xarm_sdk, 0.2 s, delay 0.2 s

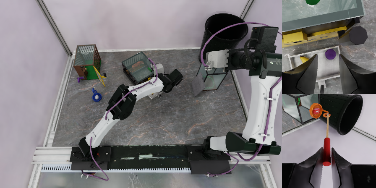R 304 -351 409, 72 12 -68, 68 4 73, 14. L 415 -64 48, 73 26 -63, 37 -93 4, 37. Camera -176 1 949, 50 4 -86, 0 -100 -4
right.set_servo_cartesian([304.1, -350.9, 408.5, 133.0, -3.1, 96.9])
right.set_gripper_position(138)
left.set_servo_cartesian([414.6, -64.1, 47.8, 176.1, -50.6, 24.9])
left.set_gripper_position(378)

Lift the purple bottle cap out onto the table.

right.set_servo_cartesian([302.8, -351.4, 407.7, 133.4, -3.1, 96.6])
right.set_gripper_position(0)
left.set_servo_cartesian([413.7, -64.6, 45.9, 176.3, -50.6, 24.7])
left.set_gripper_position(384)
